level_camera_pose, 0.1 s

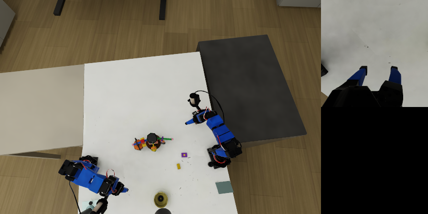R 167 820 238, -14 95 29, 83 -5 56, 72. L -186 802 -74, 3 100 -2, 86 -4 -51, 45. Camera 894, -1 94 33, 100 1 0
R542705309486595529583495556072 L454700231503600498586496449045

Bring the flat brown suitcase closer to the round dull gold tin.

R544707310489596525584496554073 L454700231503600498586496449046
